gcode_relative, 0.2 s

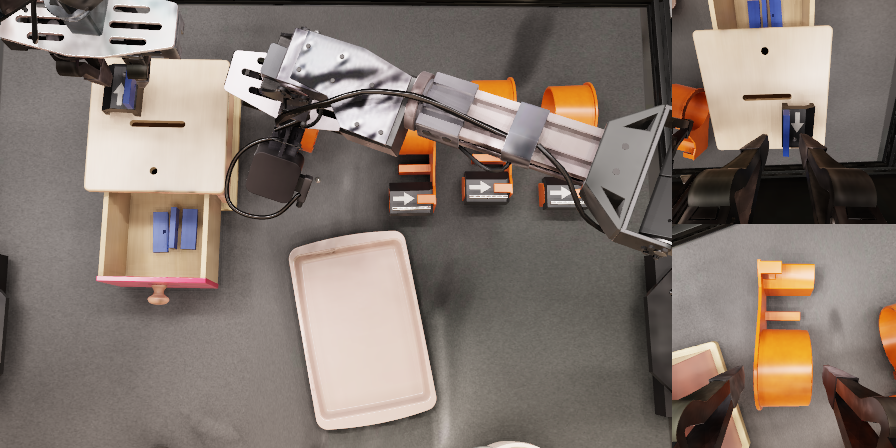R 258 26 83, 18 2 -98, -28 -96 -8, 62. L 254 204 175, 0 0 -100, 5 100 0, 28. Camera 0 3 833, 16 -2 -99, 0 -100 2

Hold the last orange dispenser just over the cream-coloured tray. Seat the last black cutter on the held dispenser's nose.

T1 G91 G1 X0.3 Y-0.2 Z-6.2 A0.0 B0.0 C0.0 S62.9
T2 G91 G1 X0.0 Y0.0 Z0.0 A0.0 B0.0 C0.0 S28.6
